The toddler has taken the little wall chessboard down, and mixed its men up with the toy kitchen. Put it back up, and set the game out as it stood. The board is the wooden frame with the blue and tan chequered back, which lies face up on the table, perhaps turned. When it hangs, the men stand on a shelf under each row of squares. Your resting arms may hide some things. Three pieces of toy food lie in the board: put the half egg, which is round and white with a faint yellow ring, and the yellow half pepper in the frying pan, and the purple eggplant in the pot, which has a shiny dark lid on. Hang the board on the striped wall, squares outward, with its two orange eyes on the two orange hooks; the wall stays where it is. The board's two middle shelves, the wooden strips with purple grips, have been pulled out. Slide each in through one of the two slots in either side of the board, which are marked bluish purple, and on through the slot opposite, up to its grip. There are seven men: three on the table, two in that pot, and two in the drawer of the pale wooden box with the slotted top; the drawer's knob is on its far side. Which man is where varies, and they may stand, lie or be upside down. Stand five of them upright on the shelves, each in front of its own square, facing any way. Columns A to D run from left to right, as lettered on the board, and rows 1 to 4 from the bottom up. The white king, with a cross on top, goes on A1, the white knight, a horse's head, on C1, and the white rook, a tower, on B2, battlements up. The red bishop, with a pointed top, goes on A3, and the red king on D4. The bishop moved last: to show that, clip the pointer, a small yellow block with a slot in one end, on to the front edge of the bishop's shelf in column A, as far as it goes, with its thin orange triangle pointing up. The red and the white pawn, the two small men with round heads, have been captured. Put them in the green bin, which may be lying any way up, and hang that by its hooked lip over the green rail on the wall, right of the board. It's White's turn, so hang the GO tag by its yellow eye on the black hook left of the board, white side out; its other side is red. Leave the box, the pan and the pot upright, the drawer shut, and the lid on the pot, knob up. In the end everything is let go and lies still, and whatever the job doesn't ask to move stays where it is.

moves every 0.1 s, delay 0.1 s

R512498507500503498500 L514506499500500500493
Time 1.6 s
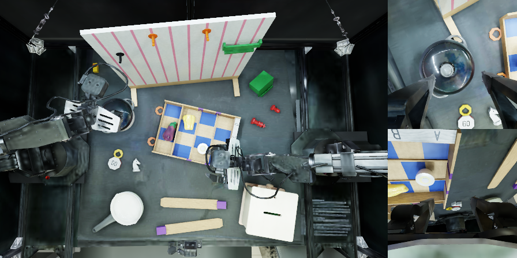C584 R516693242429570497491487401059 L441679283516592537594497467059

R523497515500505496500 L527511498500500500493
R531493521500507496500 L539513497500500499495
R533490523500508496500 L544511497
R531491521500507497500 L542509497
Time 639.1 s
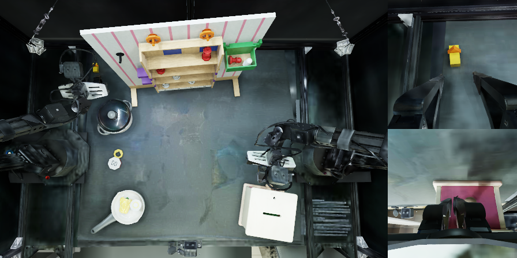C584 R562703226487565425599501484000 L413710323497565576600500504036

L497507511
L501505512
L502505512
L501505513
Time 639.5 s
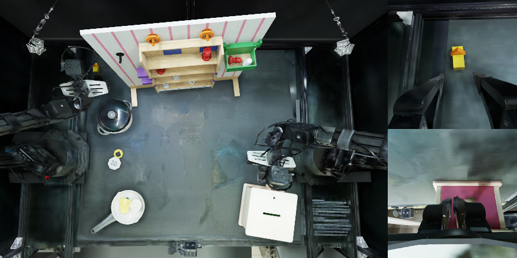C584 R562703226487565425599501484000 L412714326496566575600500505036

L501502510
L500502508
L501502508
L501502508
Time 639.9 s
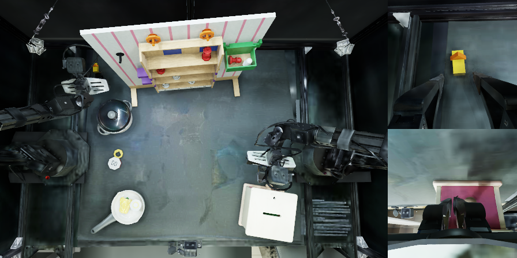C584 R562703226487565425599501484000 L412716328496566575600500505036

L500502508
L500502509
L500501508
L500500505
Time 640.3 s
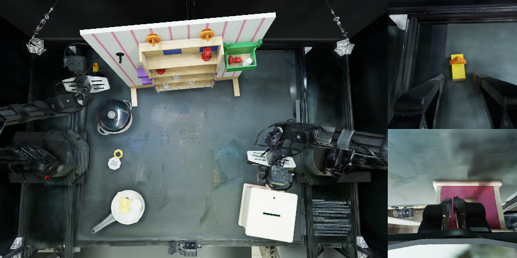C584 R562703226487565425599501484000 L412717330496566575600500505036

L500500503
L500500502
L500500502
hold
L500500501499499500465
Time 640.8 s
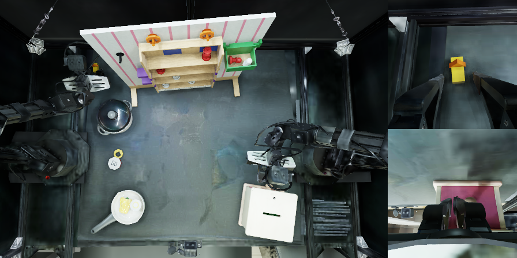C584 R562703226487565425599501484000 L412717331497565576600500505036

L499500501499499500465
L499500501500499500478
L499500501500499500486
L499500500500499500486
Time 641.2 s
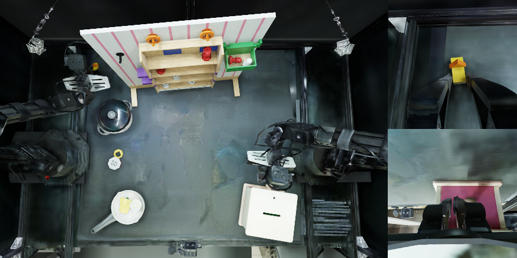C584 R562703226487565425599501484000 L412717331496565576600500505015

L499500500500499500486
hold
hold
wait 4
L500487500
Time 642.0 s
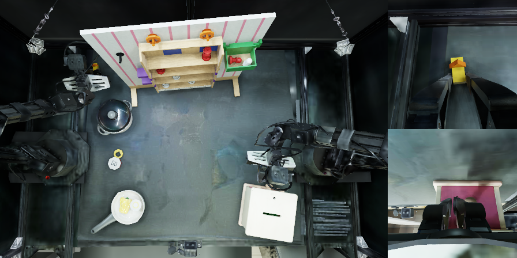C584 R562703226487565425599501484000 L412717331496565575600500506015

L500474500
L502461495
L503456490501499497490
L508463479501499496490
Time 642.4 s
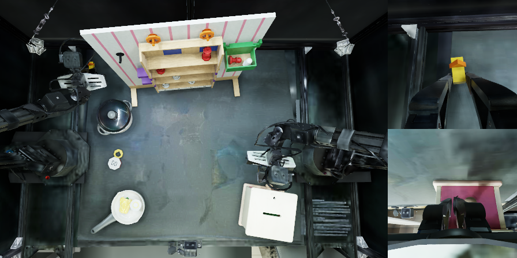C584 R562703226487565425599501484000 L410707328494567574600503505015

L512473470501499497490
L512480463
L508488474
L508488476499500500490
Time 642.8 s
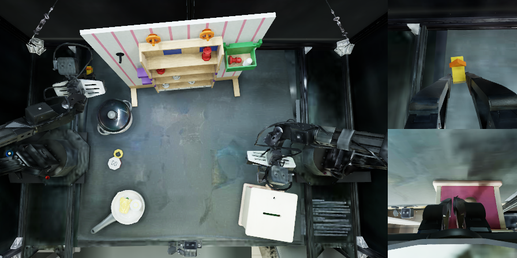C584 R562703226487565425599501484000 L415699318496566575600500506015

L510486473
L517482467
L514487478
L517485481500500499490
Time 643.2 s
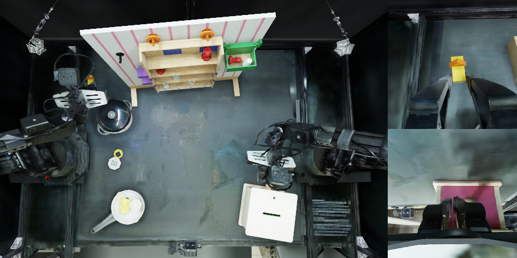C584 R562703226487565425599501484000 L418695309495567574600501506015

L520482480
L527477474500500500490
L521483482
L522483485
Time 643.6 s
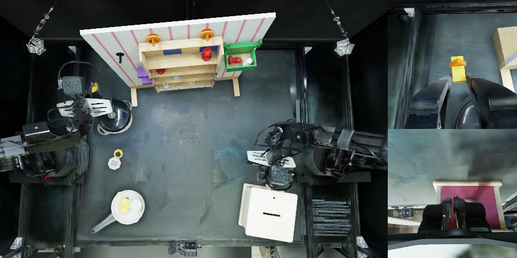C584 R562703226487565425599501484000 L425690301494568573600502507015

L525482485
L533479480500501500490
L524484486
L525484489
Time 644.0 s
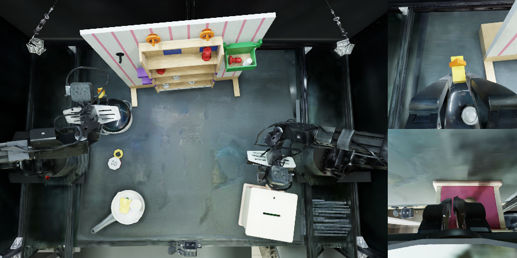C584 R562703226487565425599501484000 L433685296493569572600503507015

L530482490
L538479487
L528484491
L528484493500501499490
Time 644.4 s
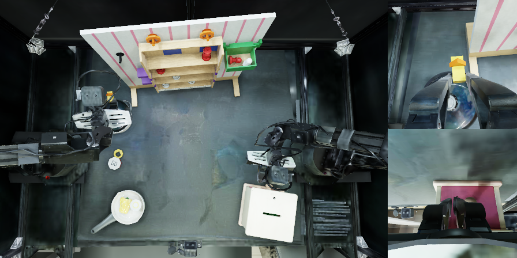C584 R562703226487565425599501484000 L442680292492569572600503507015

L533482494
L539479493
L528484495
L530484497
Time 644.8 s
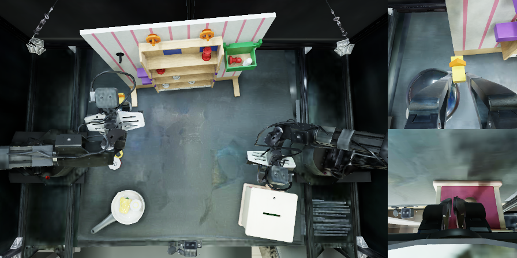C584 R562703226487565425599501484000 L452676290492569572600504508015

L535482498500500499490
L542479497
L529483498
L529484499
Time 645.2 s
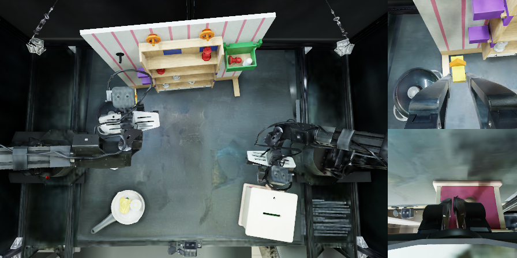C584 R562703226487565425599501484000 L462672289491570571600505508015

L535482501
L539480501
L529483502
L523485506
